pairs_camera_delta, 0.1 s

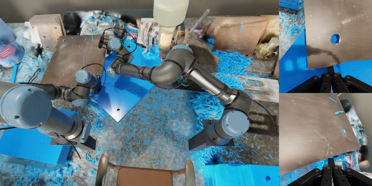R -252 -374 1301, -33 -21 92, 29 -95 -11, 1. L -275 -46 1117, 3 12 99, 3 -99 11, 1. Camera 1005, -2 -45 -89

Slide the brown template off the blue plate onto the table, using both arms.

R: position x=-1 y=+1 z=+0 grip=-1 | L: position x=-3 y=+0 z=-1 rotation rx=-0.1 ry=+0.0 rz=+0.0 grip=-1
